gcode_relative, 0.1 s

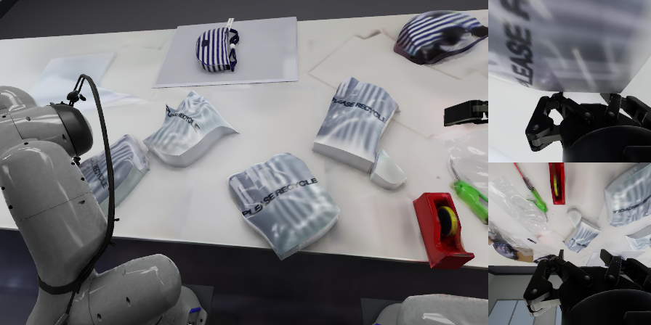R 349 -345 408, 49 1 -87, -2 100 0, 89. L 422 828 9, 0 -1 -100, -89 46 0, 89. Camera -6 -7 838, 51 16 -84, 9 -99 -13

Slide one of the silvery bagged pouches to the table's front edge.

T2 G91 G1 X-5.8 Y-5.2 Z0.1 A0.0 B0.1 C1.3 S88.8
